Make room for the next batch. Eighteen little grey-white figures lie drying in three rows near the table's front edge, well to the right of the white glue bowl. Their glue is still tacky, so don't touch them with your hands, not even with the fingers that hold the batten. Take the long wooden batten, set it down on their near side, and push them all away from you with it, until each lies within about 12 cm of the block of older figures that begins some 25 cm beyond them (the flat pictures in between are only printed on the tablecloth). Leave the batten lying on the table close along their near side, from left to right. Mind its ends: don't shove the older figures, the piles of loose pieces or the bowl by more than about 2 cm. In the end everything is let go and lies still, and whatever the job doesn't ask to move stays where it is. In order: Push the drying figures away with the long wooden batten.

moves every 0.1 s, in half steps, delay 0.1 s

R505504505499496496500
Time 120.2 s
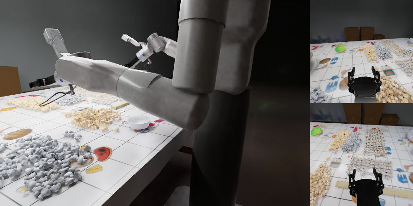C515 R450524522425561526534501594070e568511481 L392524425423526558560498580070e510519345

R511506512499490494500
R522512528497482486500
R533516540496474480500
R540516553499472476500
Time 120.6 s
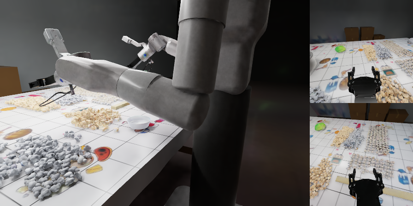C515 R453527524427567513521504598070e571505491 L392524425423526558560498580070e510519345

R543518558503472475500
R541516559503470475495e524400609
R542516560503470475495e515394597
R544514568507472474495
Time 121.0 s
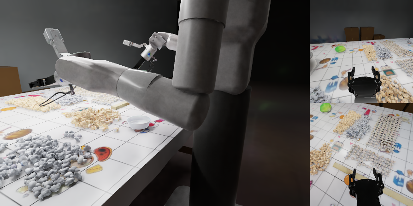C515 R461532531439579496498504600067e575490510 L392524425423526558560498580070e510519345

R541512567509472476500
R539510559507470478500
R537510557507472478500
R537510557509472477500
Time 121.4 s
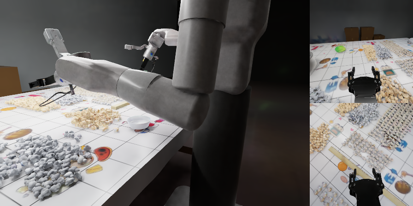C515 R470537541456589487476502597065e572475520 L392524425423526558560498580070e510519345

R534510552509470477500
R534510552510470479495
R531512547510470479495
R531514547512470479495
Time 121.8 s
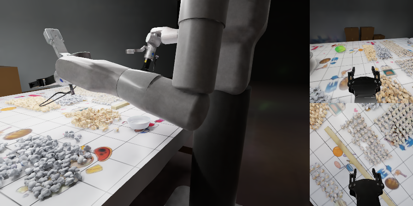C515 R478540551474595486455501589061e564467522 L392524425423526558560498580070e510519345

R530514545514470481500e455466502
R532514544514470481500e461468500
R535512550516470480500
R533514546517470482500
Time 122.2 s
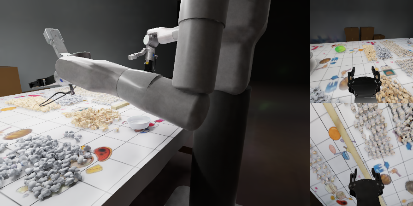C515 R486544560490599491437501577059e557463522 L392524425423526558560498580070e510519345

R534518542517470484500
R535518539517470484500
R530516536515474486500
R520512526510482492500
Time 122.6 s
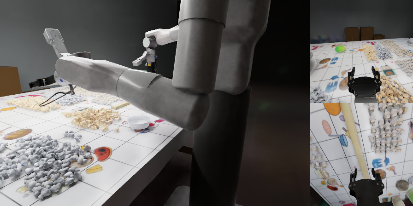C515 R493548568502600502422500562059e553462521 L392524425423526558560498580070e510519345

R517510521509486494495e497484503
R516508519509486494495e499482504
R519502522510486492500
R512502518507490494500
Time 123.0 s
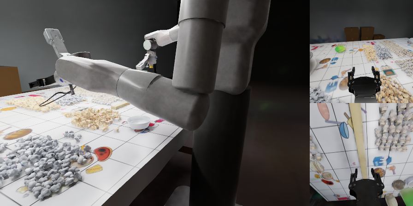C515 R496550572506599509416500554055e553460522 L392524425423526558560498580070e510519345

R511506512505492497500
R508504508506494499500
R510504508503492497500
R512506510503492497500
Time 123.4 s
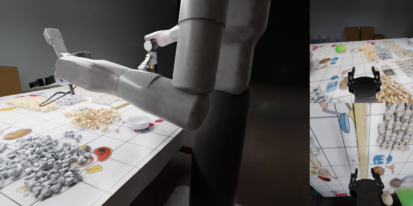C515 R497550574507599513413500550055e554460522 L392524425423526558560498580070e510519345

R511506512505494497500
R508504507e498488502
R504504501e496488501
R501496504
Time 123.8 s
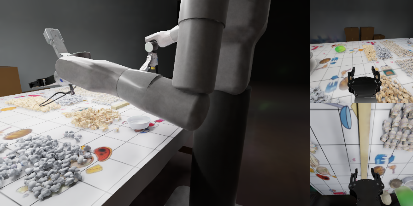C515 R499552576508598515412500548055e554459522 L392524425423526558560498580070e510519345

hold
hold
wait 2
R498514498
R496528501
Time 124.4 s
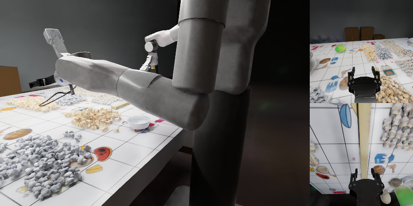C515 R498551576508598515412499547055e553459522 L392524425423526558560498580070e510519345

R500538500
R502538500
R502532498
R502526498
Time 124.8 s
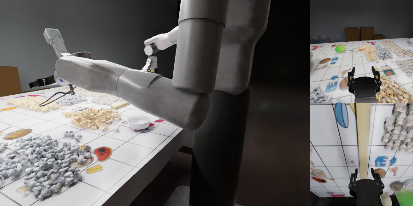C515 R498558576508598515412500547055e550462520 L392524425423526558560498580070e510519345

R502520498
R502518500
R502518500
R502518500
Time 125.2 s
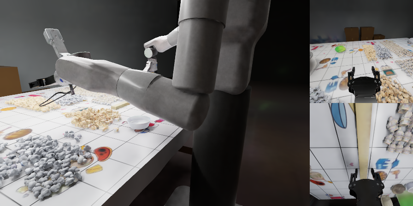C515 R497561576508598515412500547055e547464518 L392524425423526558560498580070e510519345

R502520498
R502514498
R503508497500498500460
R502504500500498500460
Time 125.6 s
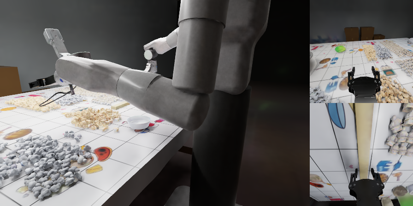C515 R497563576507599515412499547044e546466517 L392524425423526558560498580070e510519345

R504502501500500498460e496496499
R505502503500500498468
R505500503500500500468
R504500501500500500468
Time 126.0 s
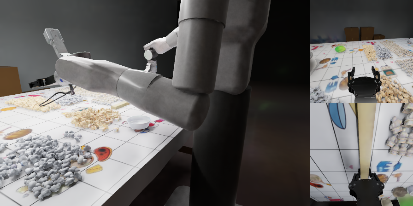C515 R497563576508599515411500546032e545465517 L392524425423526558560498580070e510519345

R502502502
hold
hold
hold
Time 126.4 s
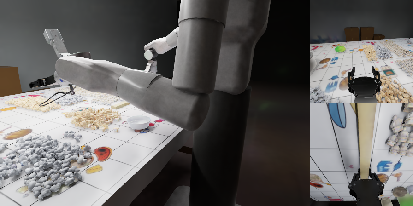C515 R498563576508599515411500547032e546465517 L392524425423526558560498580070e510519345

R502488500
R502474500
R498442502
R497420505
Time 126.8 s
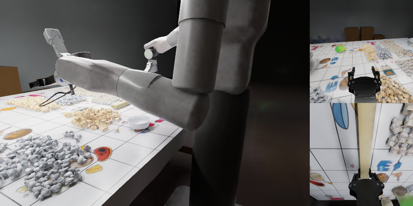C515 R498559575509599514411501547032e548462519 L392524425423526558560498580070e510519345

R495428507
R495448507
R497474505
R497488503
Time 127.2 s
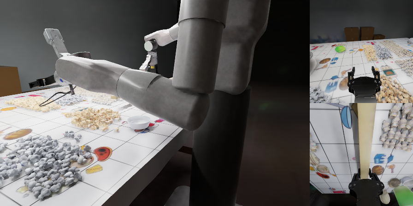C515 R498549576508599515411500546032e553457522 L392524425423526558560498580070e510519345

R500496502
R500496502
R500496502
R498496502
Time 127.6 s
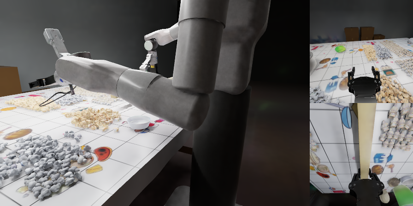C515 R498549576508599515411500546032e553456522 L392524425423526558560498580070e510519345

hold
hold
hold
hold
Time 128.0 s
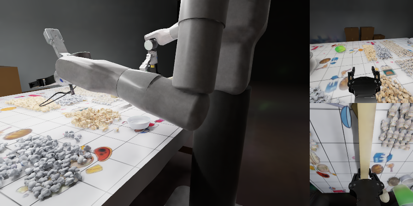C515 R498549576508599515412500547032e555456523 L392524425423526558560498580070e510519345

R512500491
R527498484
R552498476
R566498473
R569498471
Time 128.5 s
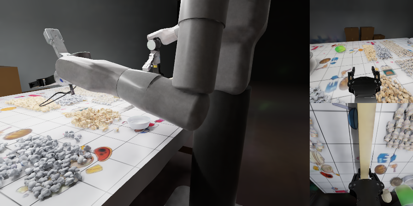C515 R506549571508599515411500546032e564453525 L392524425423526558560498580070e510519345

R569498471
R569498469502502500490
R571498468e572474501
R546498478e545478498
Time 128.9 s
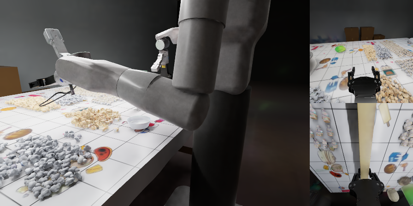C515 R519549565508598516412500547032e579450527 L392524425423526558560498580070e510519345

R547496480
R554496474
R571500468
R547498480
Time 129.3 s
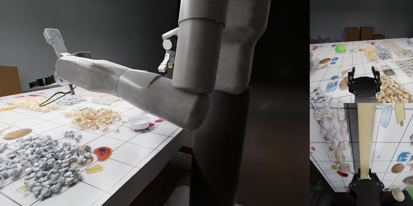C515 R529548559508598516412500547032e589447526 L392524425423526558560498580070e510519345

R546498478
R555498472
R570500466
R548500477
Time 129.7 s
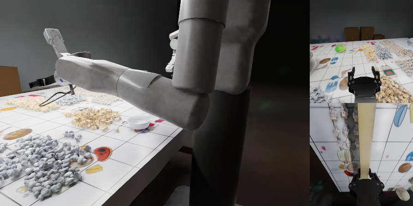C515 R539548554508598516412500547032e600445523 L392524425423526558560498580070e510519345

R550500477
R557500471
R572502466
R550502477
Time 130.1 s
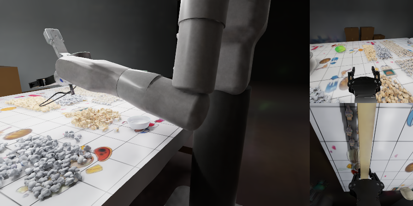C515 R550548549508598516412500547032e610443518 L392524425423526558560498580070e510519345

R550500477
R557498471500502500490
R572500464
R550502475
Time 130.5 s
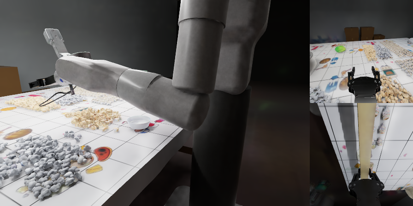C515 R560547544508598516412499548032e618441513 L392524425423526558560498580070e510519345

R546516478
R546528478
R544526478
R522528487e491492506
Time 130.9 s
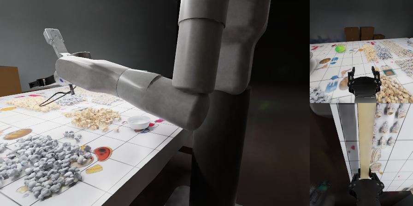C515 R568551540508598515412500548032e623440510 L392524425423526558560498580070e510519345

R505534497e479496517
R507536496
R507530496
R503522497
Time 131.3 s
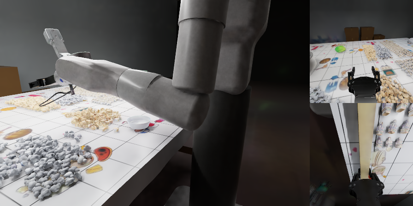C515 R569557539508598516412499548032e620439511 L392524425423526558560498580070e510519345

R503518497
R503516497
R504516499
R502516500
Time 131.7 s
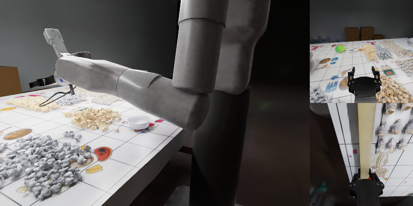C515 R569560539508598515412499548032e619440513 L392524425423526558560498580070e510519345

R502518500
R502512498
R503506497
hold
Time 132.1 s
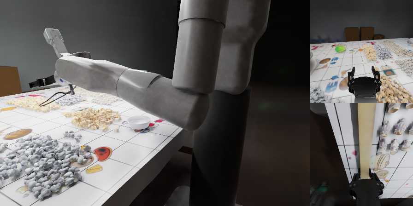C515 R569562539508598515412500548032e617441514 L392524425423526558560498580070e510519345

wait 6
R491500506
R484500510
R465500520502500500490
R451498527
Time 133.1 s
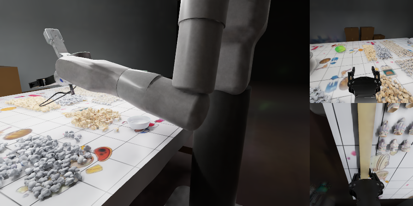C515 R567563540509598515413501549032e614442516 L392524425423526558560498580070e510519345

R442498533
R442498533
R440498534
R439496532
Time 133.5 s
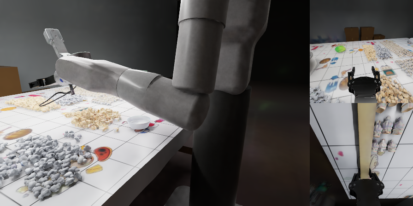C515 R557563546509598516413501549032e607445520 L392524425423526558560498580070e510519345

R440496534
R440498534
R440498534
R439496532
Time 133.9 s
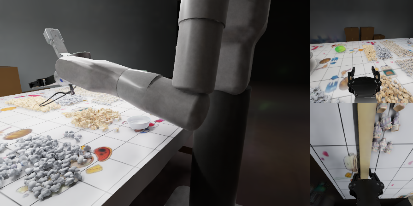C515 R546563552509598516413501549032e598447523 L392524425423526558560498580070e510519345

R439496532
R439496532
R439496532
R439496532
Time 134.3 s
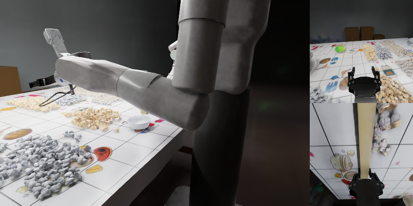C515 R535563558509598516413501549032e589450525 L392524425423526558560498580070e510519345

R439496532e452522504
R441496531e453524502
R445500528
R447502528
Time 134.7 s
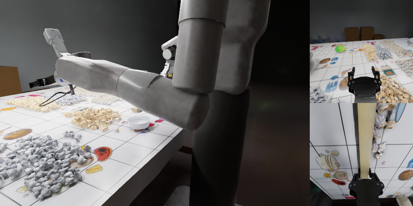C515 R524562564509598516413500548032e579454526 L392524425423526558560498580070e510519345

R445500528
R449498528
R463498520
R468498515
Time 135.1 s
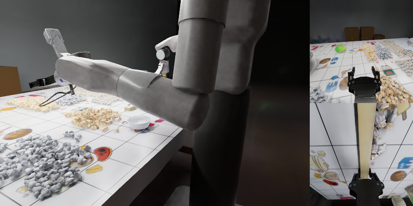C515 R515563569509598516412500548032e569457526 L392524425423526558560498580070e510519345

R472498514
R474500512
R480500511
R483500508
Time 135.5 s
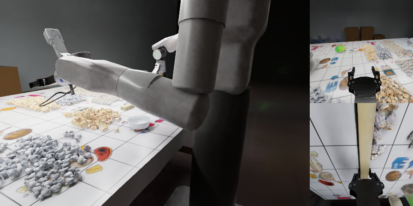C515 R511563572509598516412500548032e564458525 L392524425423526558560498580070e510519345

R489498505
R489500505
R487500507
R485500507
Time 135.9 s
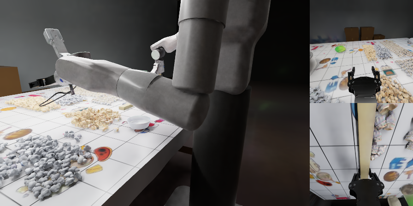C515 R509563573509598516412500548032e561459524 L392524425423526558560498580070e510519345

R491500504
R497498503
hold
hold
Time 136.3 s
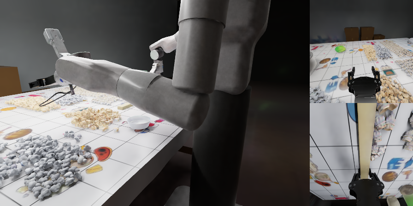C515 R508563573509598516412500548032e559460524 L392524425423526558560498580070e510519345

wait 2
R500500500498500500518
R500500500498500500518
R500500500500500500516
R500500498500500500505
hold
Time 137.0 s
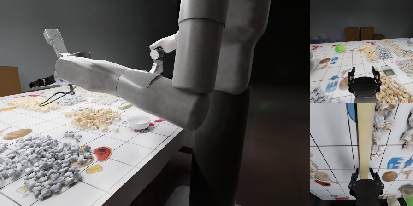C515 R507563573508598515412500548048e559460524 L392524425423526558560498580070e510519345

hold
hold
R500488502
R500476502
R500448502
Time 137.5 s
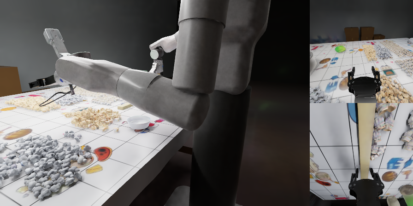C515 R508561573509598515412500548049e561458524 L392524425423526558560498580070e510519345

R502426502
R504412501
R508410498
R506432499
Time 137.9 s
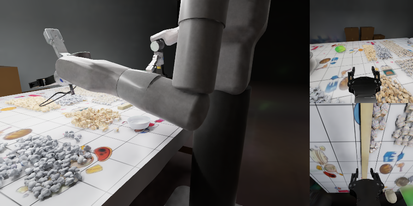C515 R509546572510598515412501548049e566452526 L392524425423526558560498580070e510519345

R502454502
R502478502
R500490502e500486500
Re496488501
